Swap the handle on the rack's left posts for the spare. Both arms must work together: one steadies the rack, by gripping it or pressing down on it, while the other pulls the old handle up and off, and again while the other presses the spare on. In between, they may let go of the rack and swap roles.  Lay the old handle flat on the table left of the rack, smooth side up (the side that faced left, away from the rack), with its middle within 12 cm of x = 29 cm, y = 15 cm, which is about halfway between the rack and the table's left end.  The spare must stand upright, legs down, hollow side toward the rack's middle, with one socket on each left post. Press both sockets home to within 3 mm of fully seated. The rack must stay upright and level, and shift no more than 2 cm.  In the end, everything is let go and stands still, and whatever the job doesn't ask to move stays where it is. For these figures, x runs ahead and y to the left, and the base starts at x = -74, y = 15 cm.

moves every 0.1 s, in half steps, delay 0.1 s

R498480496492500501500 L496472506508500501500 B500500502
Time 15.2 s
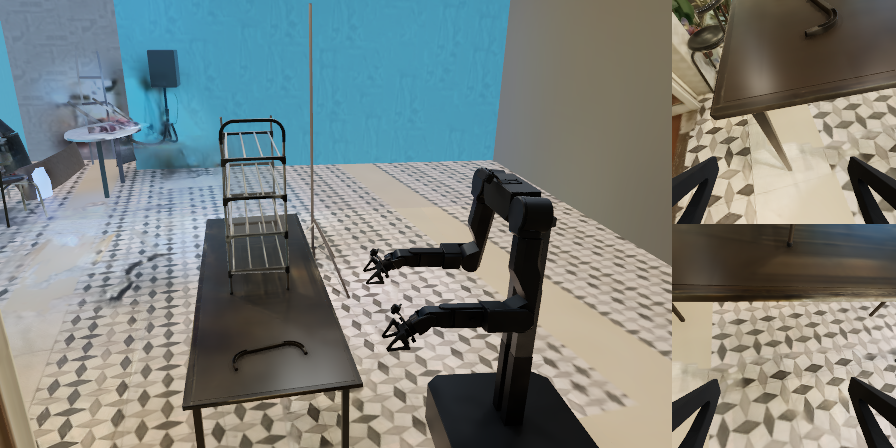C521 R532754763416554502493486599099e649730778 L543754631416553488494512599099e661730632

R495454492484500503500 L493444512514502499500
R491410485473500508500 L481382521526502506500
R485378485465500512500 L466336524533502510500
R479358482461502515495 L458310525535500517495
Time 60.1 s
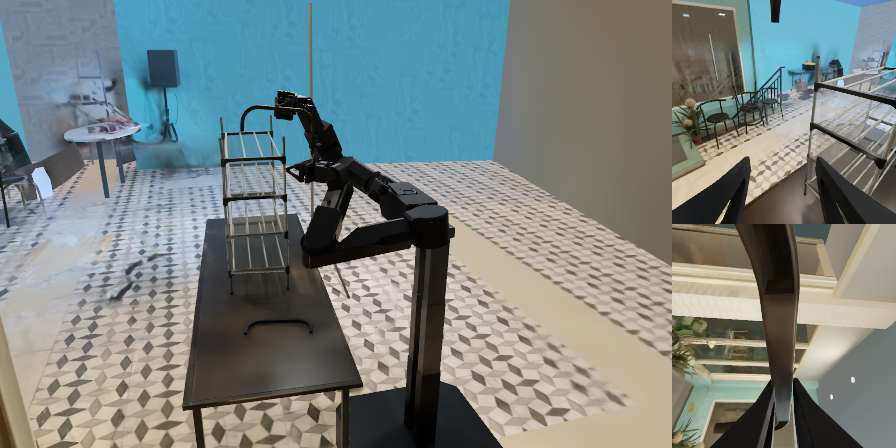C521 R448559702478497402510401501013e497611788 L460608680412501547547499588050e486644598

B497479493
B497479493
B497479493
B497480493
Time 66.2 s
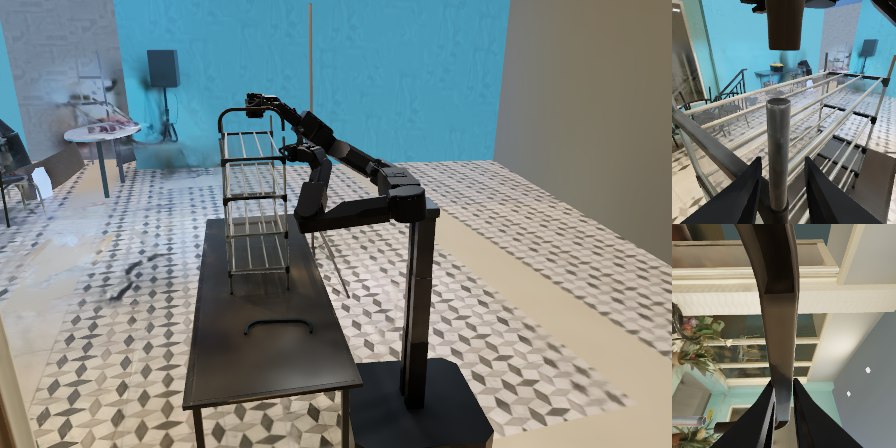C521 R413567759487501401500400499013e487600824 L443609767421500561561499579032e474646675

R507504495 L496496496
R505506492 L498496496
R507504493 L498496498
R505506494
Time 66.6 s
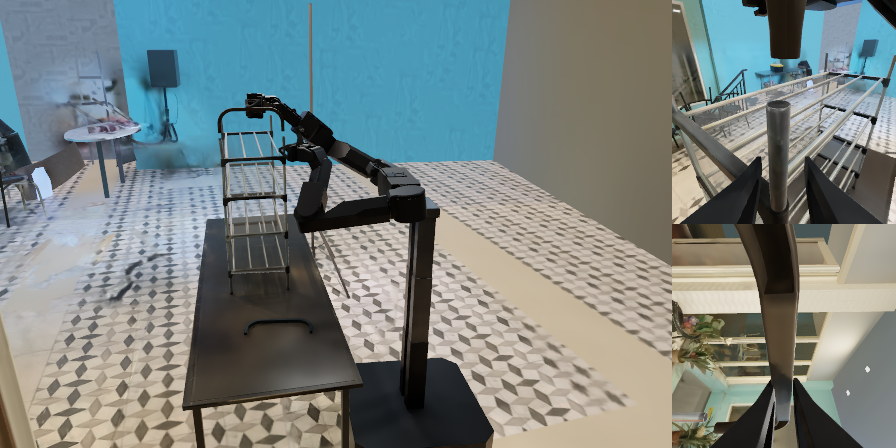C521 R413567759486501401500400499013e486601824 L443609768421500561561499579032e474646675

R502504496
hold
hold
hold
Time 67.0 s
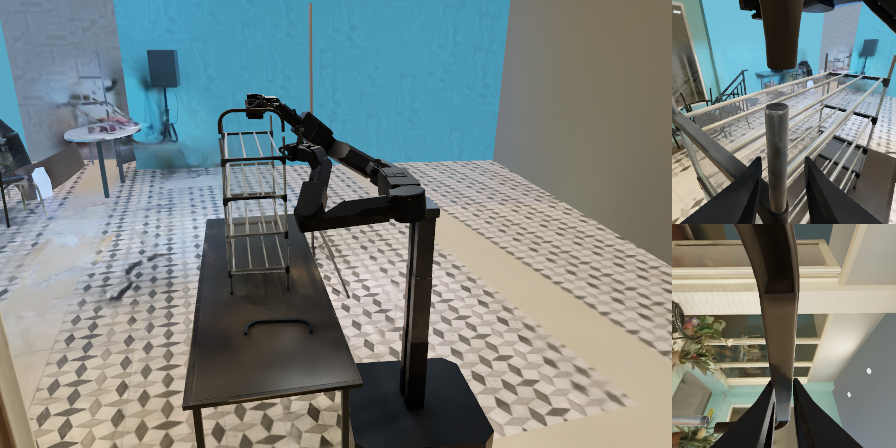C521 R413567758487501401500400499013e486601824 L443609768421500561561500579032e474646675

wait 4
L498502498500500500468
L498500498500500500468
L498502498500498500483
L502502500500500500492
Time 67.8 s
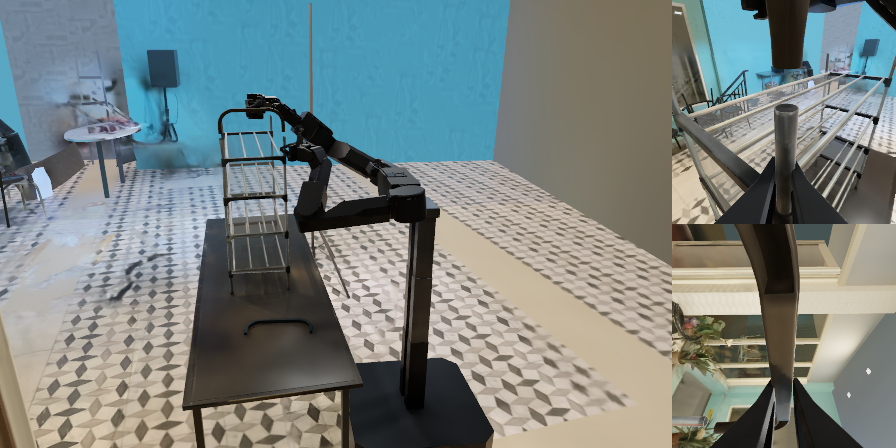C521 R413567758487501401500400499013e486601824 L443609767420500561561500580010e474645675

L502500502500500500492
L502500502500500500492
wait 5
R505502494
R510506487
R509514491
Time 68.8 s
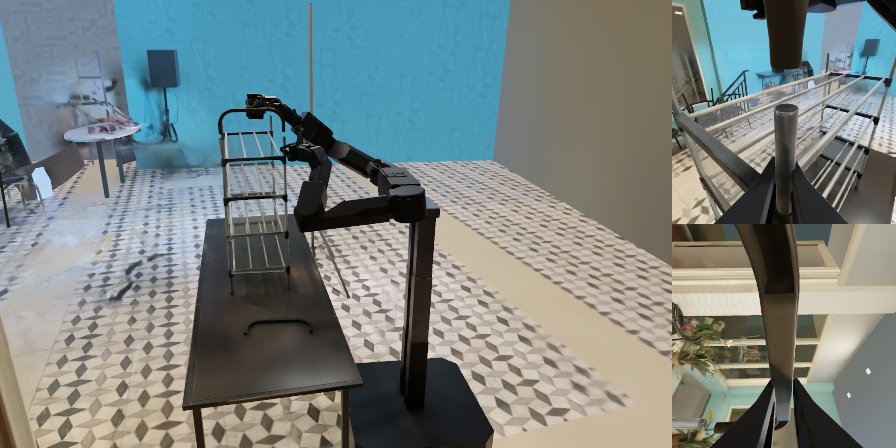C521 R413567758488501401500400499013e486601824 L443609767420500561561500580010e474645675

R504520498
R500520502
R500518502
R502510500
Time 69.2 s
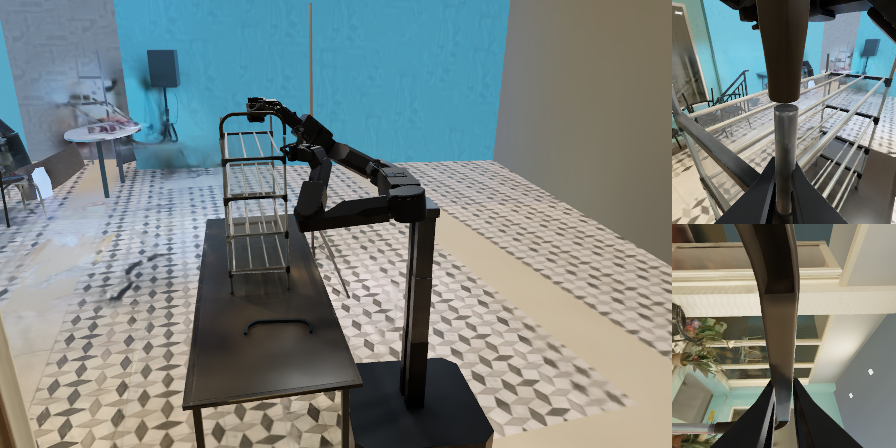C521 R414571757488501401499400499013e486604827 L443609767420500560560500580010e474645675

hold
hold
hold
R498502502
R496504504498500504490
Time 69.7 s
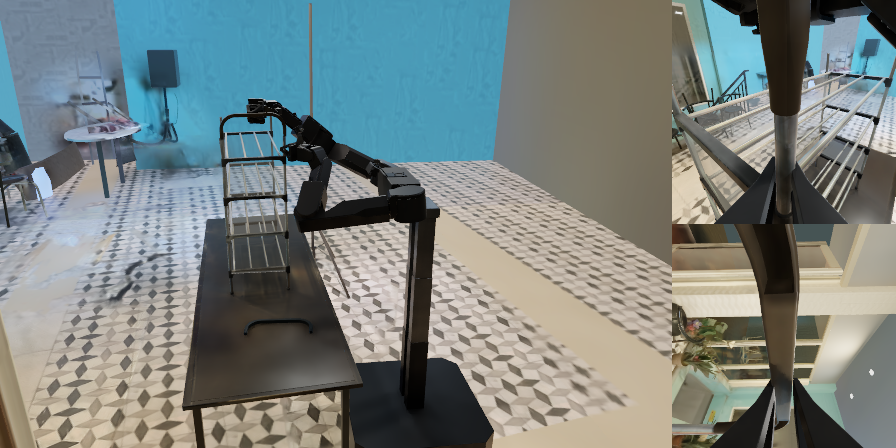C521 R415572757488501401499400499013e486605827 L443609767420500560560500580010e474645675

R496510502
R496518502
R498512500
R500504500
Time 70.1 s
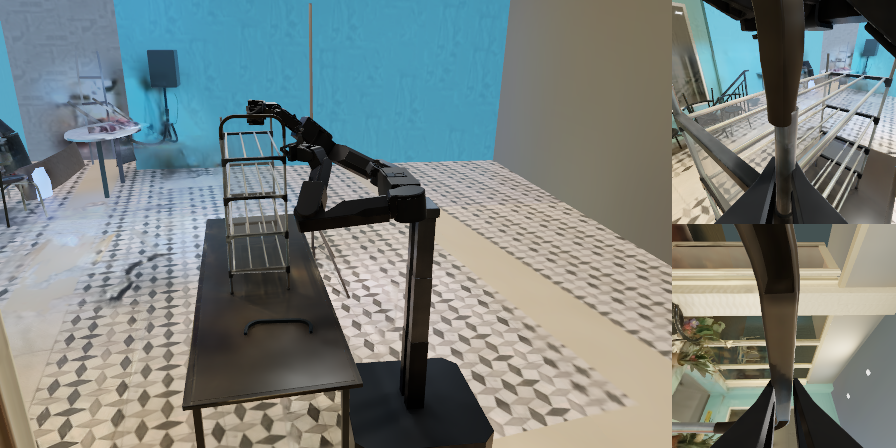C521 R414573757488500401501400500013e486607828 L443609767420500560560500580010e474645675

hold
hold
R498512500
R496520500502500498490
R496532500
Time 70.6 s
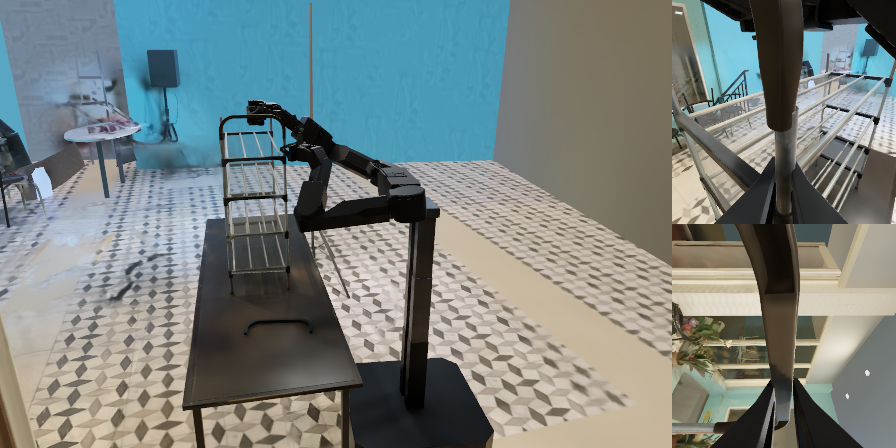C521 R414574757488500401501400500013e486607829 L443609767420500560560500580010e474645675

R496536500
R496534502500500496490
R490536501503502494490
R490530499503502492490
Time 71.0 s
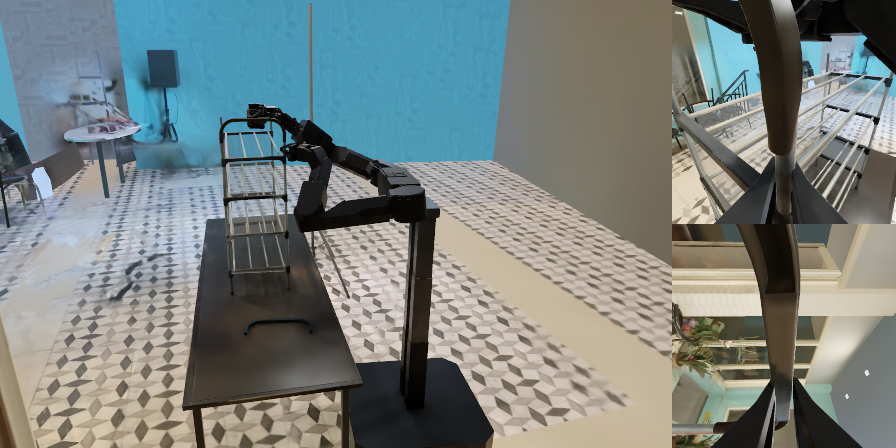C521 R414577757488499401502400501013e486610830 L443609767420500560560500580010e474645675

R492528499505500489490
R490528497505500491490
R490524499505500492490
R490524497503500494490
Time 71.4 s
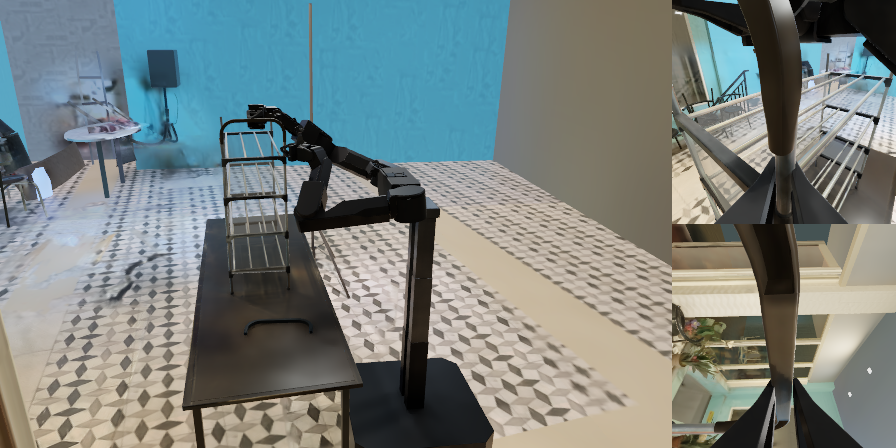C521 R414577757488499401500400501013e486610830 L443609767420500561561500580010e474645675

R490522497503500494490
R490524497505500494490
R490524497505500494490
R490522497503500494490
R490522497503500494490
R490524497505500494490
R490524499505500494490
R490522497503500494490
R490524497503500494490
R490524497505500494490
R494510497502500498514 L500502500500500500514
R496496500502500504510 L500502500500500500514
R496498500502500502531 L500502500500500500535
R494502497502502500524 L502502500500502500525
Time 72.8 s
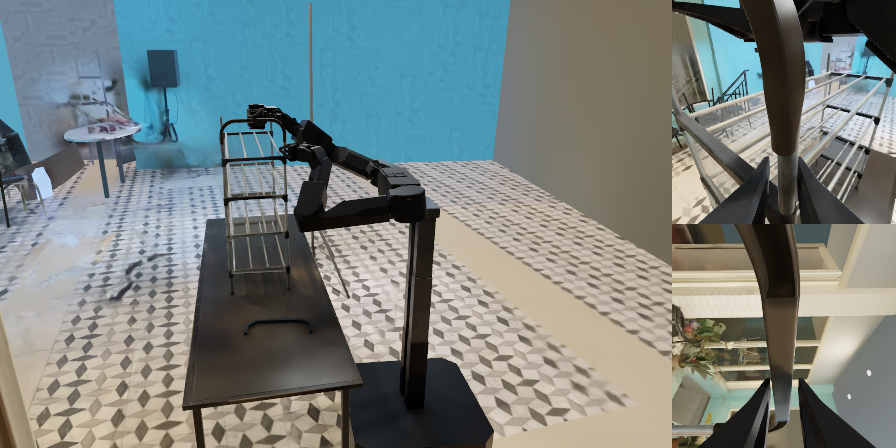C521 R415577757489499401501400501026e486610830 L443609767420500560560500580026e474645675

R494502497502502500514 L502500500500502500513
R494502495 L502504500e500494496
R494502497
R494504497 L502502500
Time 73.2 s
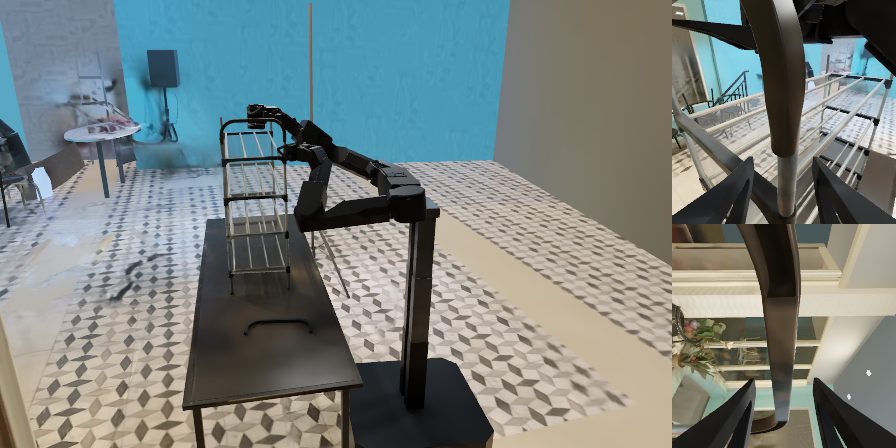C521 R415577757489499401501400501044e486610830 L443608767420499560560500580044e474645675

R494502499
R498498520500500500506 L518500486500500500506
R503498541500500500506 L533502474500500500506
R505498567 L561498463
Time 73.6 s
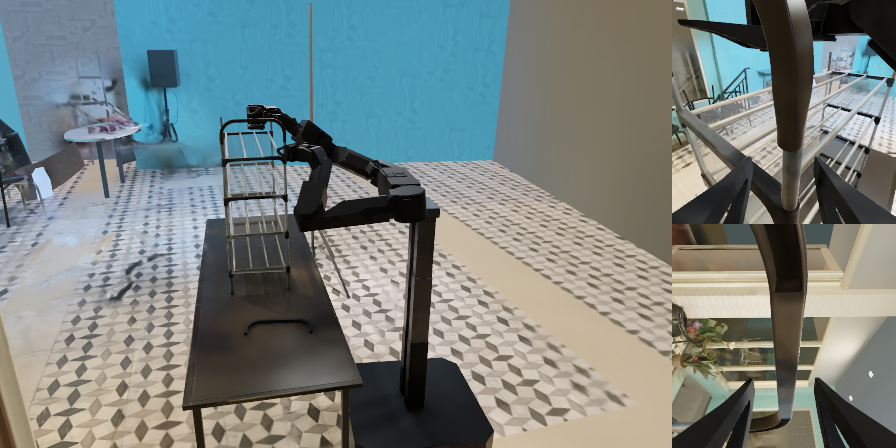C521 R415578758490500401501400499047e486610831 L443609765420501560560498580048e474644673

R506500593 L578492454499502506500
R501498597498506500500 L579492459499504506500
R501498581 L570492466499506508500
R500500540 L542496483499504506500
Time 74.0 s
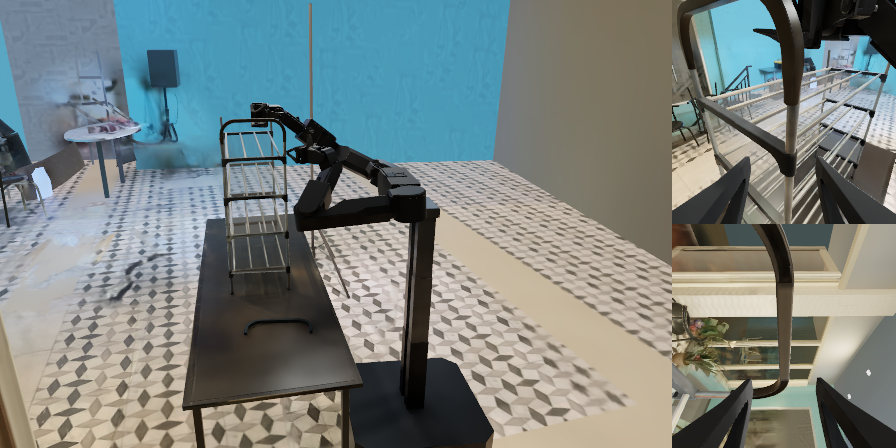C521 R416578773490500401501400499048e490610836 L455609757420502559559499580050e475641667

R496500516 L521496494
R500502504 L510498501
L508498501
L508498501
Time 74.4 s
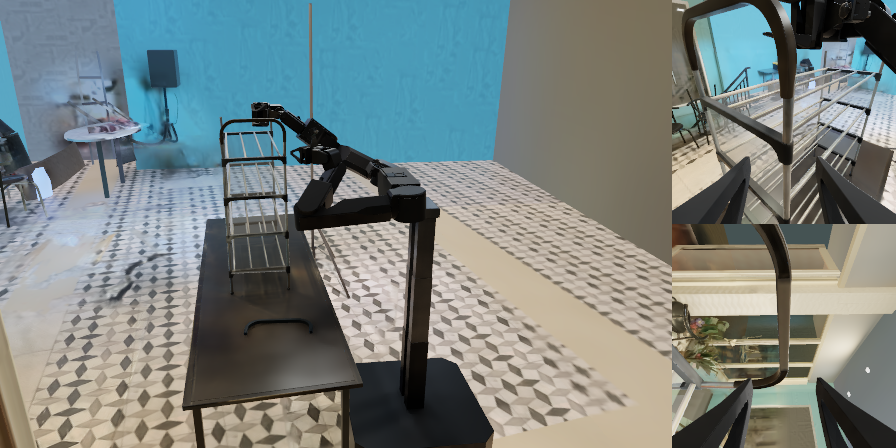C521 R416578776489500401500400500048e491610837 L458609755420501560560500580050e475640666

L508498501
L506498501
hold
hold
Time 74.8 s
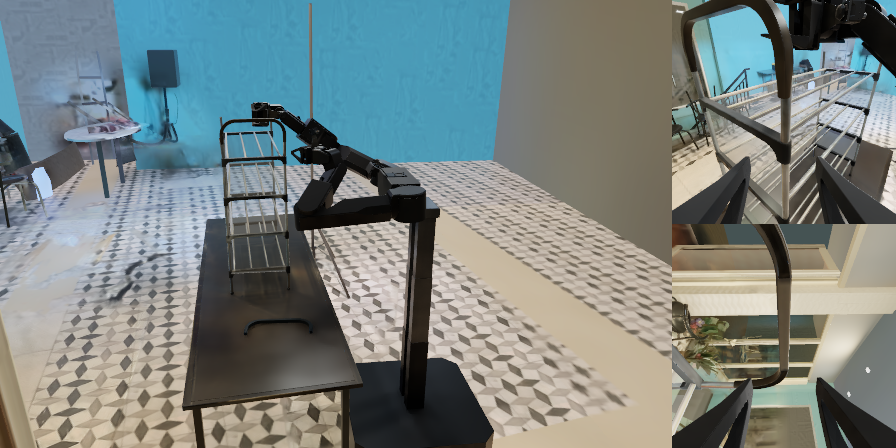C521 R416578776489500401500400500048e491610837 L459609755420501560560500580050e475640666

hold
hold
hold
hold
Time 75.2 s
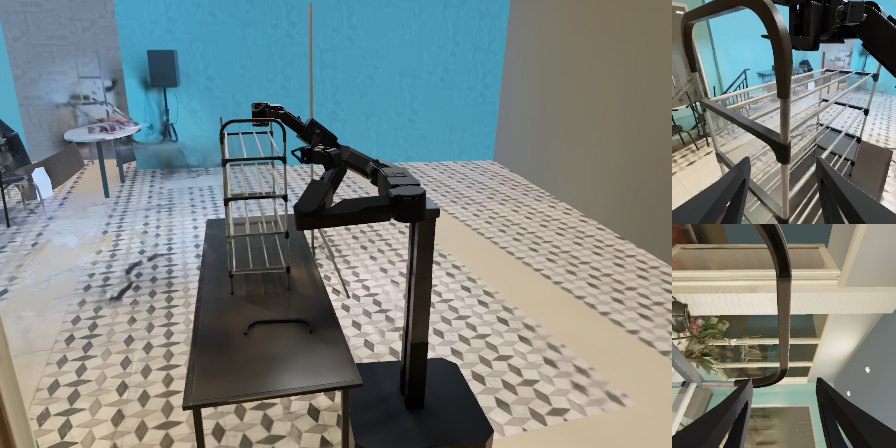C521 R416578777488500401500400500048e492610837 L459609755420500560560500580050e475640666

hold
hold
hold
hold
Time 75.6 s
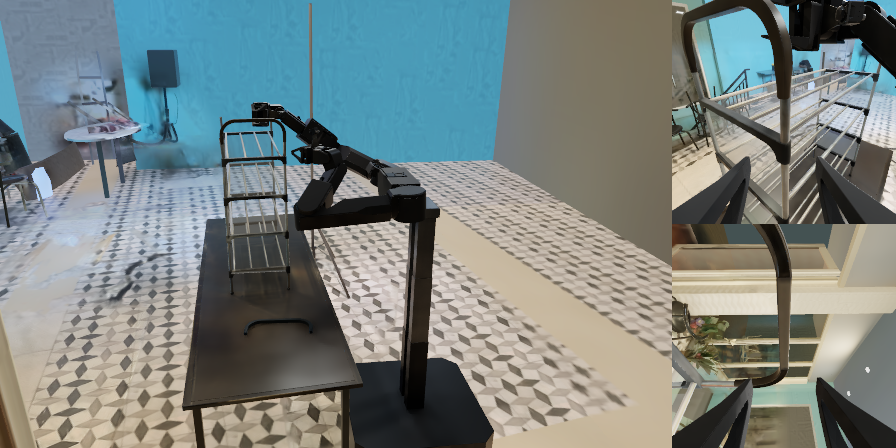C521 R416578777488500401500400500048e492610837 L459609755420500560560500580050e475640666

hold
hold
hold
hold
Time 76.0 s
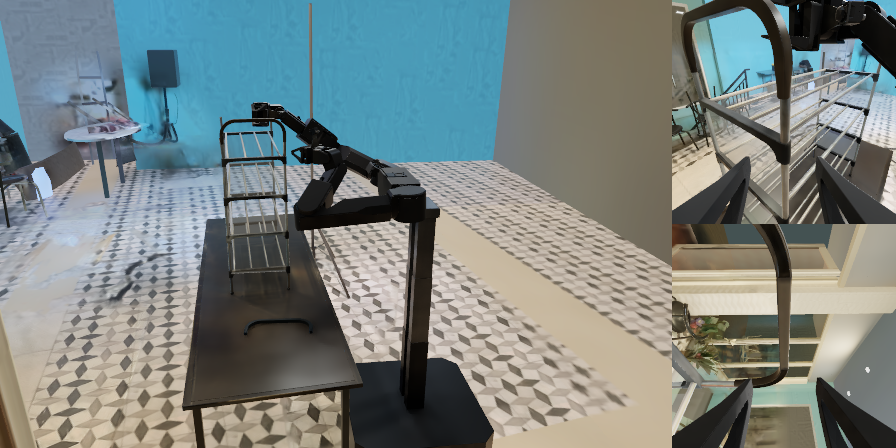C521 R416578776488500401500400500048e492610837 L459609755420500560560500580050e475640666

hold
hold
hold
hold
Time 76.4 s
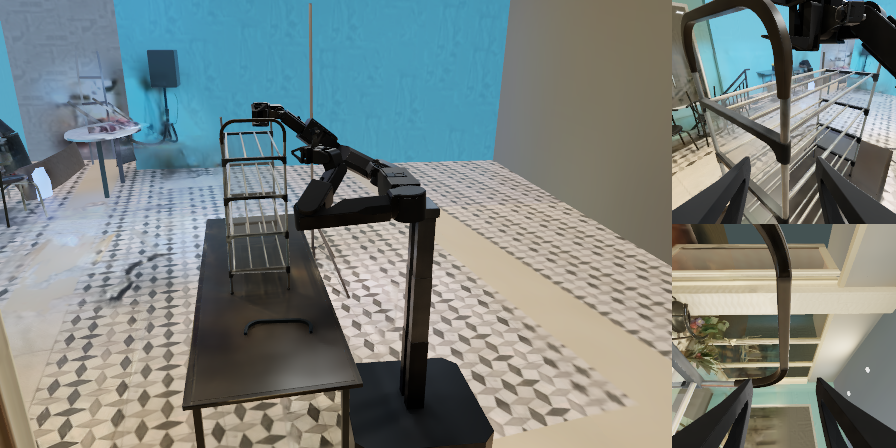C521 R416578777488500401500400500048e492610837 L459609755420500560560500580050e475640666

done
